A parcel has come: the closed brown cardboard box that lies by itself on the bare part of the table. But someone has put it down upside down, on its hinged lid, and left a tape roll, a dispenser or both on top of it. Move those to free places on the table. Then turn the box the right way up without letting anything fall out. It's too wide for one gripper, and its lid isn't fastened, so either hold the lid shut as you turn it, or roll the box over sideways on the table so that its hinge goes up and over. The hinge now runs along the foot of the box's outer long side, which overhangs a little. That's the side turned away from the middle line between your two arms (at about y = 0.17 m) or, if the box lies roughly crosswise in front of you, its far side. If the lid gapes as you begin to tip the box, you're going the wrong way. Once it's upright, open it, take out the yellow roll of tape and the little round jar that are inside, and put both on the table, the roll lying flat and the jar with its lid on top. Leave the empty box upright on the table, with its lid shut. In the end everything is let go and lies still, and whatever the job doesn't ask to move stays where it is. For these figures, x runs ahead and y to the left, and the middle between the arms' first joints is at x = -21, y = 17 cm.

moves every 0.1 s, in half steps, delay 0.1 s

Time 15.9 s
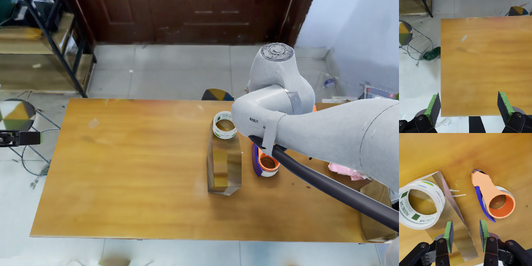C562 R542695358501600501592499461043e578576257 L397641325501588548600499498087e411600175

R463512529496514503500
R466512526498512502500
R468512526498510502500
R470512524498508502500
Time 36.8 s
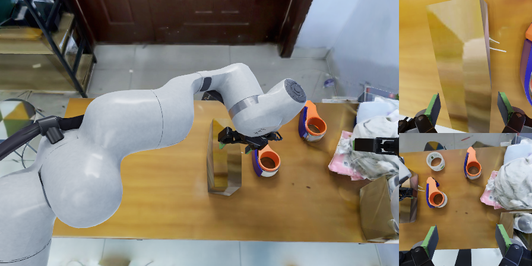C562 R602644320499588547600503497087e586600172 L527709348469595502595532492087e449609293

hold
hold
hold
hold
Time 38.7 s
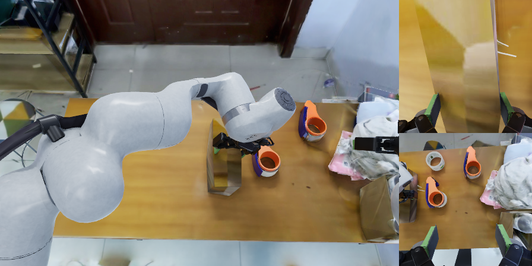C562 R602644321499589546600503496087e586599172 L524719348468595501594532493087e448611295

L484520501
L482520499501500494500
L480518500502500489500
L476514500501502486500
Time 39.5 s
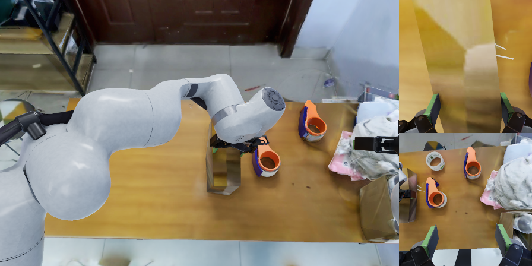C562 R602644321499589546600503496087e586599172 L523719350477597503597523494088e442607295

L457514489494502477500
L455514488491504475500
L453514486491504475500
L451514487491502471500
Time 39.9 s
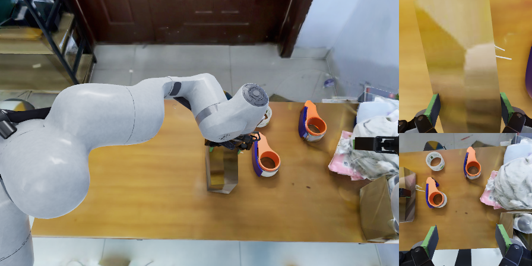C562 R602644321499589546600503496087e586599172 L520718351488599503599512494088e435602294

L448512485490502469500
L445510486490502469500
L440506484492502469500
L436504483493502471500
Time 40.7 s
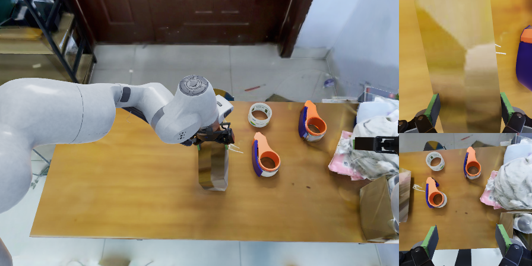C562 R602644321499589546600503496087e586599172 L511714352520598499598480493088e416593291

L412486488497502482500
L415488491500500488500
L415490493
L417496491
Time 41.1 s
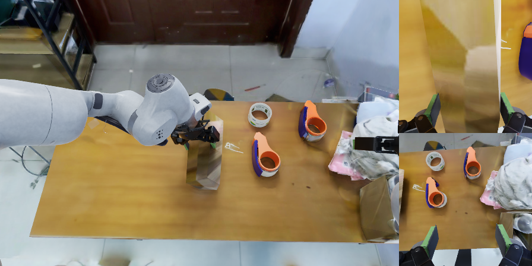C562 R602644321499589546600503496087e586599172 L501713352529596497595471493088e405591288

L421498492
L424498496
L428496497
L447494498
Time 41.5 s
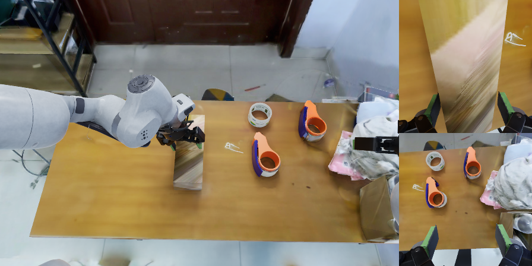C562 R602644321499589546600503496087e586599172 L491714352529596496595471493088e401590285

L459490497
L463490497
L463492499
L463492499
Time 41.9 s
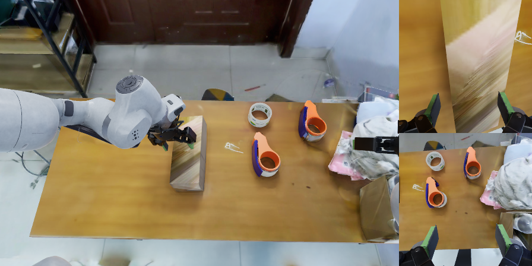C562 R602644321499589546600503497087e586599172 L483715352530595496595470493088e398588283

L471480499506508509500
L481468497509518519500
L487466496511524526500
L490466500512528532500
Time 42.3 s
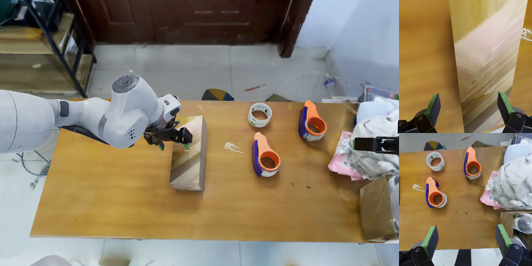C562 R602644321499588547600503497087e586599172 L480714351527596495596473489088e398587281

L491472508517550527500
L494476511521572516500
L491484516522596508500
L488488514521612504500
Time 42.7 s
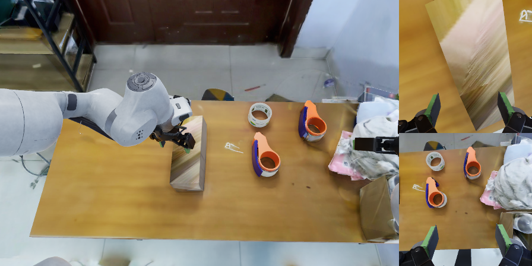C562 R602644321499588547600503497087e586599172 L481712350516599498591485461088e402585278

L490490512518622501500
L497490509518628499500
L503492508515626495500
L507494507513620494500
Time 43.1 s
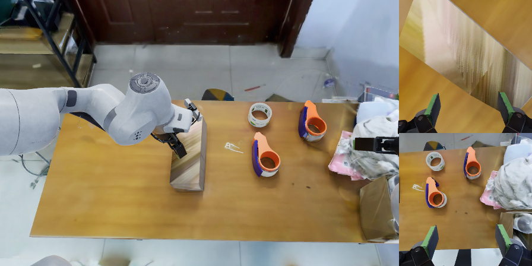C562 R602644321499588547600503497087e586599172 L479711352511599500558494419088e401585278

L509494506509602494500
L510494508507584495500
L510492508503554495500
L510492508501530496500
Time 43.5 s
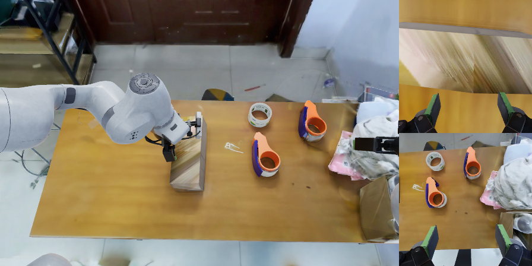C562 R602644321499588547600503497087e586599172 L480711351512599500502500400088e395587281

L508490509499514496500
L505490507499508496500
L503490508499506496500
L503490508499506496500
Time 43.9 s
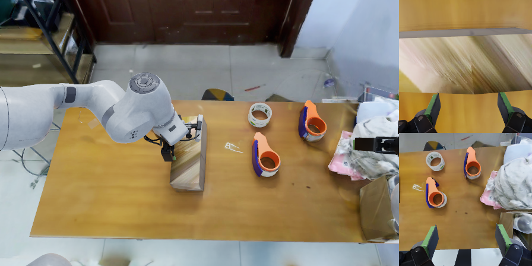C562 R602644321499588547600503497087e586599172 L480711352512599500494501400088e394589282

L501492508
L503496506
hold
hold
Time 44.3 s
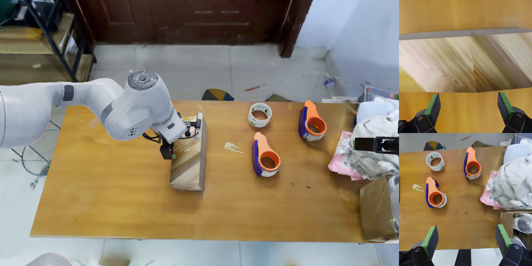C562 R602644321499588547600503497087e586599172 L481710353514599499492501400088e393589283

hold
hold
hold
hold
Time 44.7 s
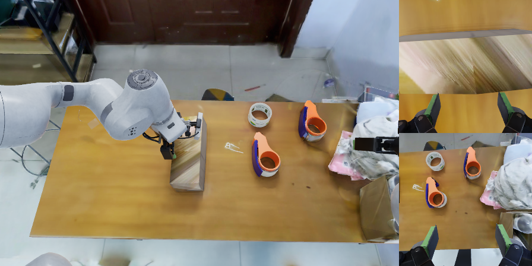C562 R602644321499588547600503497087e586599172 L481710353515599499492500400088e392590284

L509502503500496502500
L517502505501492504500
L517516505501492504500
L515532503501494504500
L511538504500494502500
L509536504
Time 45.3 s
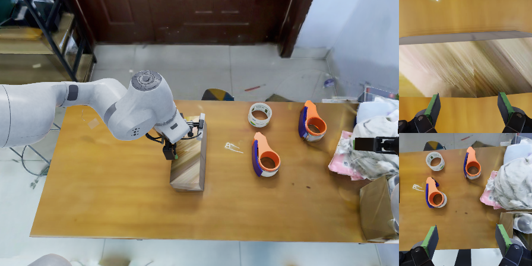C562 R602644321499588547600503497087e586599172 L482712352513599499493500400088e394590285

L509530506502494498500
L509526506502494498500
L511524506502494498500
L511522506
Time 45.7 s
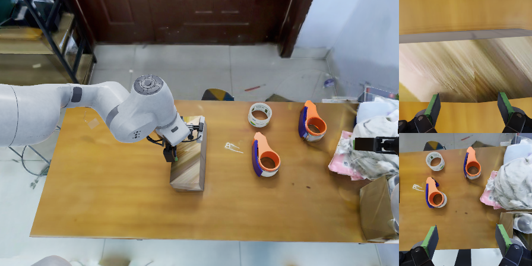C562 R602644321499588547600503497087e586599172 L482715352513599499493499400088e395592287

L513522506
L513522506
L507522505
L503526504
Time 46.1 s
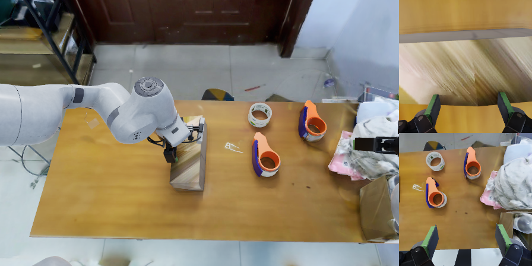C562 R602644321499588547600503497087e586599172 L482718353513599499493500400088e395592288

L494528503
L486530503
L476530502
L466530504
L456532504
L447534501
L443538500
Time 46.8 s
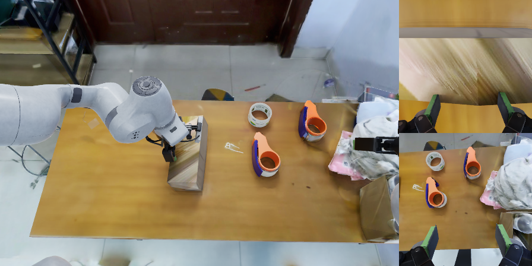C562 R602644321499588547600503497087e586599172 L480718354513599499494500400088e394593288

L442542496
L446544492
L447550487
L450554485
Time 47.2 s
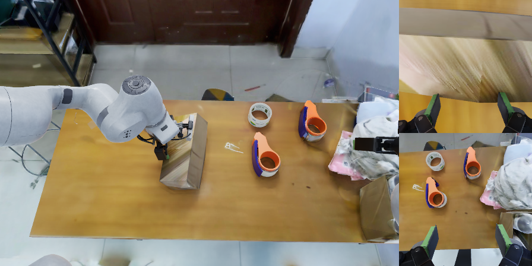C562 R602644321499588547600503497087e586599172 L473720356513599499495500400088e391593287

L458554481
L469552477
L476544482
L477530488
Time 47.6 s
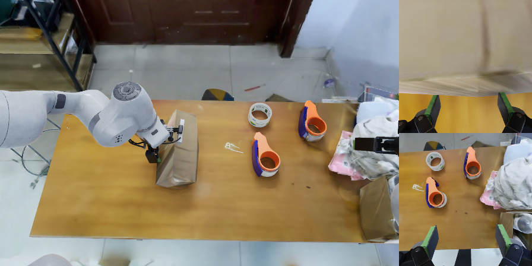C562 R602644321499588547600503497087e586599172 L465726355512599499495500400088e389594287

L478518492
L477504494
L473492495
L474460492
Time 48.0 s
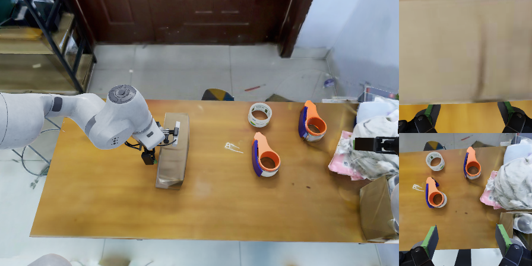C562 R602644321499588547600503497087e586599172 L462729355512599498495499400088e388594287

L478428490
L485390482
L482366477
L503384463494508511500
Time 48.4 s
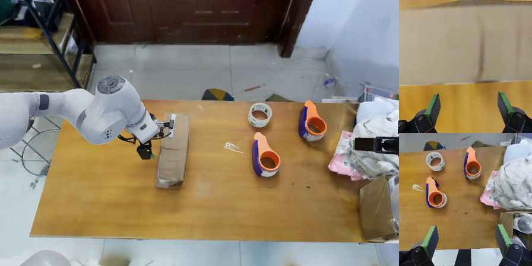C562 R602644321499588547600503497087e586599172 L462717357518598498494499400088e384592282

L523416449485518517500
L552460442479524516500
L574480448476524513500
L580490459475522509500
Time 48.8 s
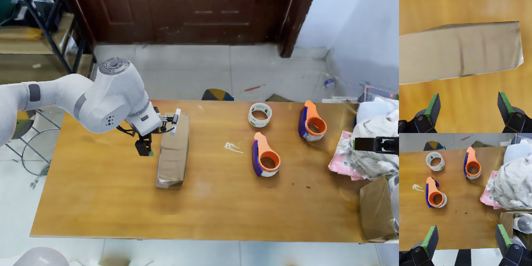C562 R602644321499588547600503497087e586599172 L466704350512599490485492401088e386586275

L587494462475522507500
L591496463472522505500
L591498463472522501500
L595500462470522501500
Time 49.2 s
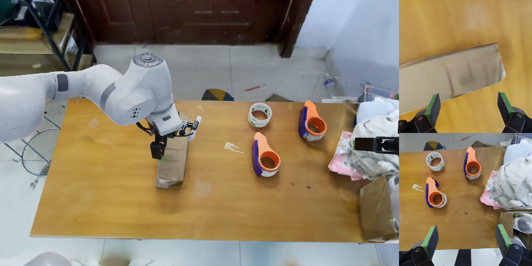C562 R602644321499588547600503497087e586599172 L477702344503598479473481406088e394589282

L598500460467522500500
L591502463469520499500
L583512467469520499500
L576522470469520499500
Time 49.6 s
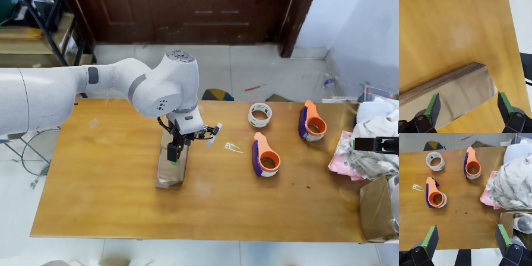C562 R602644321499588547600503497087e586599172 L488702339497595469464470412088e400594291

L563540476478512500500
L552552482484506499500
L537546489491502497500
L522544496
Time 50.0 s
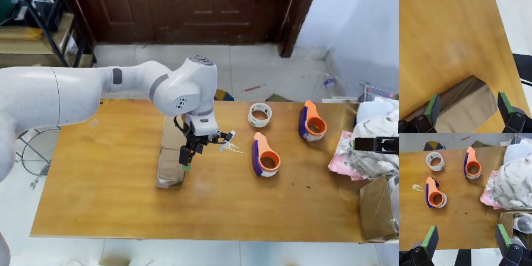C562 R602644321499588547600503497087e586599172 L497708334493591458457460419088e408602299

L515538503
L514536508
L513534506
L515530505
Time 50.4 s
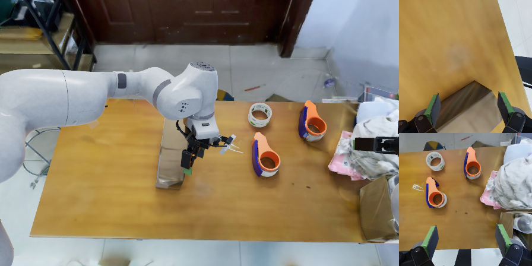C562 R602644321499588547600503497087e586599172 L497713333493590456457458420088e409605302

L515528503
L515528503
L513528504
L513528504
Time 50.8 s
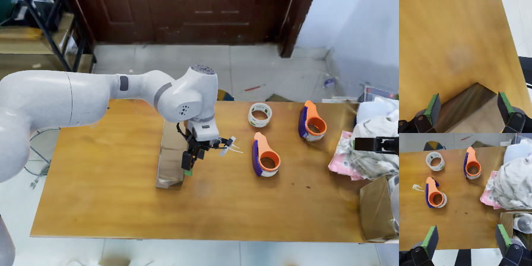C562 R602644321499588547600503497087e586599172 L498716333493590456457458420088e409607303

L513522504
L513516504
L513510504
L511508504
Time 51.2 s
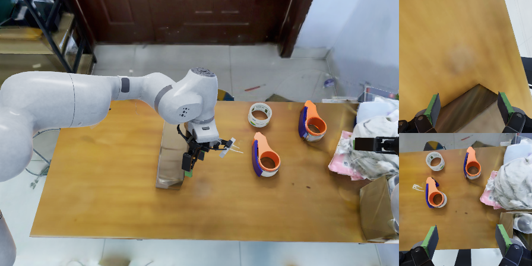C562 R602644321499588547600503497087e586599172 L498719333493590456457458420088e410608304

L509506503
L505504503
hold
L499498504
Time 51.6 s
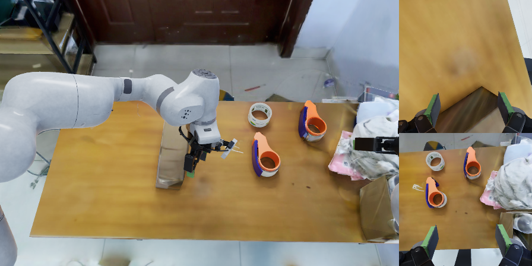C562 R602644321499588547600503497087e586599172 L500720334494590457456459420088e411608304

L496496503
L496496501
L496496501
L496496499
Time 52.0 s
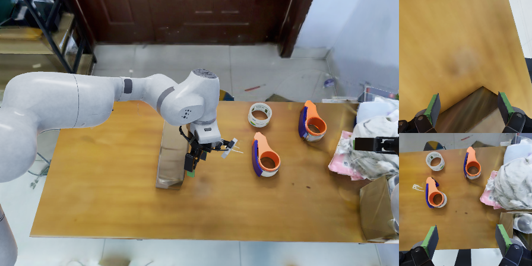C562 R602644321499589547600503497087e586599172 L500720334494590457456459420088e411608304

L496496499
L496496499
L496496499
L496498499
L497498496
L497500496
L497500494
L497500494
L499500494
L499500494
L499500494
L499500494
hold
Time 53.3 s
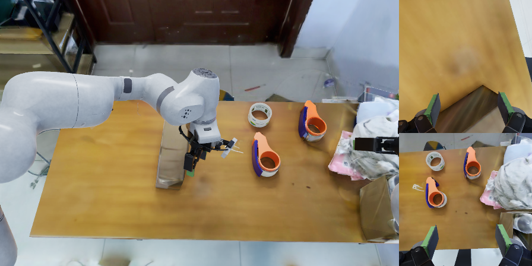C562 R602644321499589547600503497087e586599172 L499720334494590458456459420088e411608303

hold
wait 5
L502498510498496498500
L502498520498492498500
L482498522498492500500
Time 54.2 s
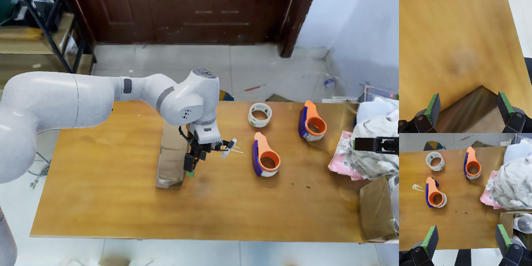C562 R602644321499589547600503497087e586599172 L499719334494590457457459420088e411607303

L463498521500494498500
L450496515
L441496509
L445498502
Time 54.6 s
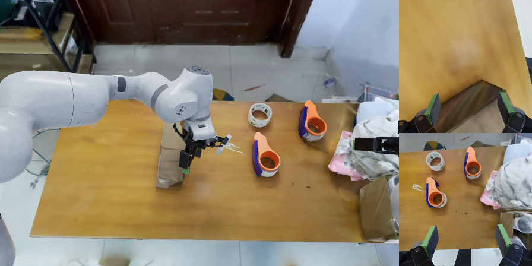C562 R602644321499589547600503497087e586599172 L494720337494590457459458419088e409606303

L457498498
L475496496
L483494497
L489488498
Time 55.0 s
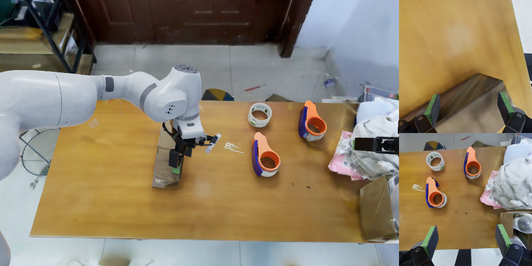C562 R602644321499589547600503497087e586599172 L487719337494590456460458419088e405604301

L492482499
L490478500
L490474500
L488472500
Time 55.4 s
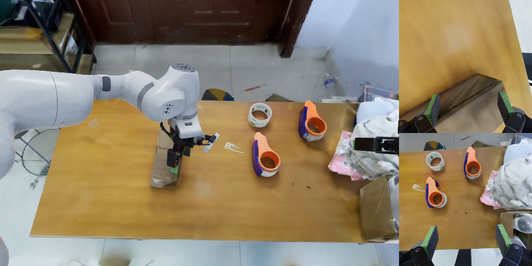C562 R602644321499589547600503497087e586599172 L486718337495590456459458419088e405602299

L486470501
L484470501500500502500
L482468499501500506500
L480468500502500510500
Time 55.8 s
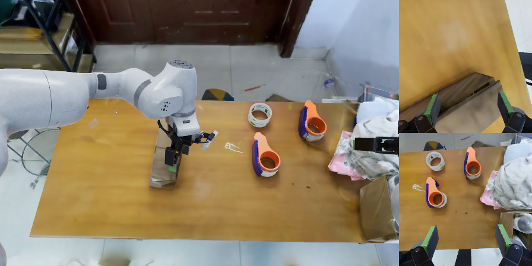C562 R602644321499589547600503497087e586599172 L485714337495590456460458419088e404600297

L482466501503500514500
L478462502504500520500
L478458504504498524500
L477456508505498528500
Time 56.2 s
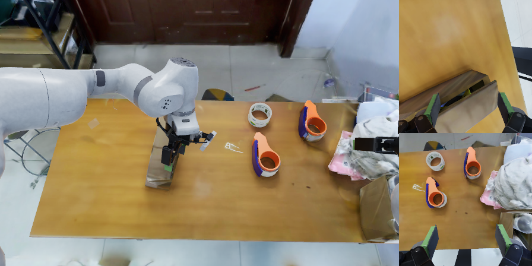C562 R602644321499589547600503497087e586599172 L481710335488589457461456419088e405597295

L478454512505498530500
L473456517508498531500
L467460520508498531500
L459464522509498529500
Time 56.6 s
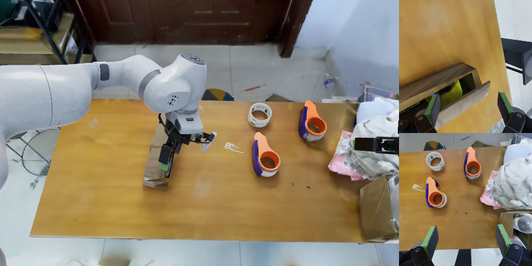C562 R602644321499589547600503497087e586599172 L477704334477587457468451419088e409594292

L454466525509500527500
L444470527508500521500
L436474528509500517500
L428480527507500507500
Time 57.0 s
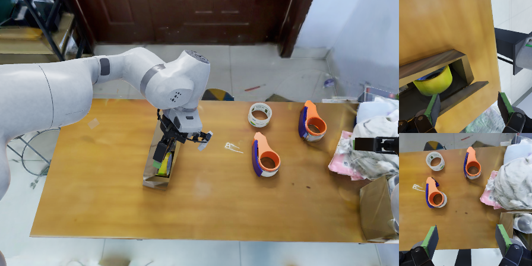C562 R602644321499589547600503497087e586599172 L471698334468585458474449418088e411592289

L421484525506502499500
L414494518503502493500
L414502510502502489500
L432510504501502486500
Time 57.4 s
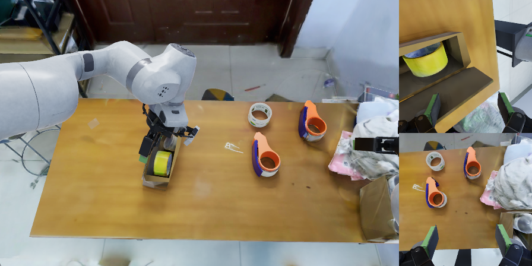C562 R602644321499589547600503497087e586599172 L462696337467585458475449418088e409588285

L445514502503502485500
L477514508509496482500
L503514516514492479500
L523512526522484474500
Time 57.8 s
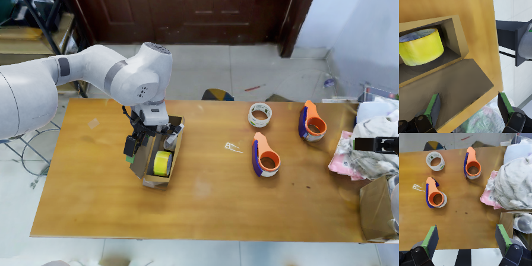C562 R602644321499589547600503497087e586599172 L452697337473587458472451417088e406585279

L533512535525480469500
L533510539526478467500
L532510541528476466500
L532510541528476466500
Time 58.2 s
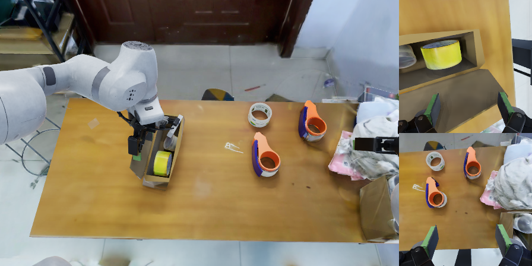C562 R602644321499589547600503497087e586599172 L458699342494594466476466409088e405581273

L534510541528476466500
L533510539529476468500
L531508537527478471500
L523504528522482478500
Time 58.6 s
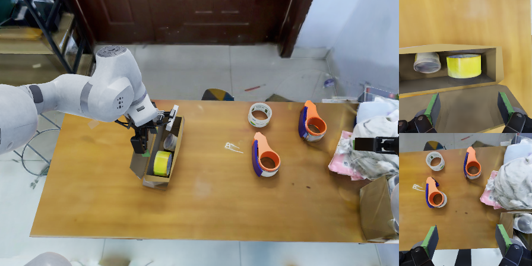C562 R602644321499589546600503497087e586599172 L464701348516596479484481403088e405579268

L521502525519486482500
L520498523518488485500
L521498525516490485500
L518496521512492488500
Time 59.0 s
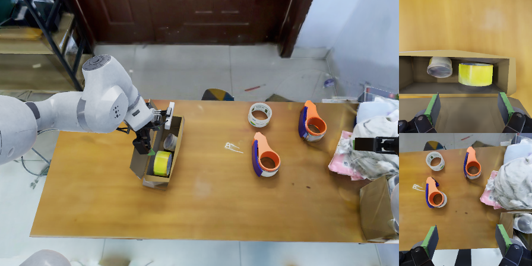C562 R602644321499589546600503497087e586599172 L466702351527596489492491401088e406577265

L518496521512492488500
L522494520512492488500
L522492518512494488500
L519492517510496490500
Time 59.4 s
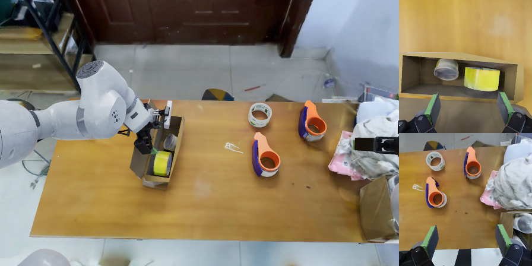C562 R602644321499589546600503497087e586599172 L467703353533594495497496400088e406577264

L519492515508498490500
L517490513507498493500
L518488511505500493500
L518488511503500495500
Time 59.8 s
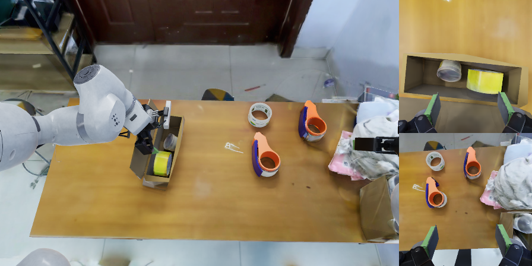C562 R602644321499589547600503497087e586599172 L468703354535594498499498400088e406577264

L516488511
L516488511
L516488511
L516488509
L514490508
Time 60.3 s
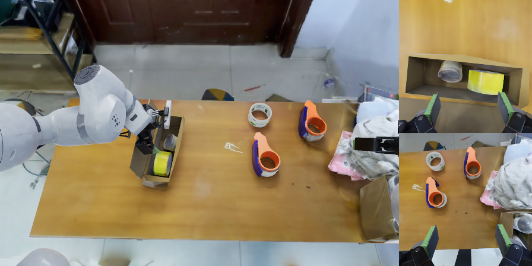C562 R602644321499589547600503497087e586599172 L468703354535594499499499400088e406577264

L509492506
L505492507
L505494505
L505498503
